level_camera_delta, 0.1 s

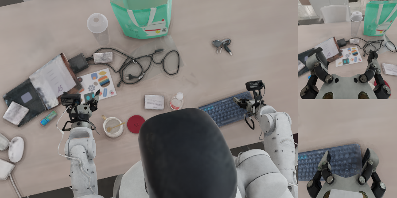R 450 1312 323, -22 75 62, 97 15 17, 101. L -270 1116 297, -9 27 96, 99 -1 10, 120. Camera 1332, 0 97 23, 100 0 0

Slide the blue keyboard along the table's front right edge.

R489504490499500501499
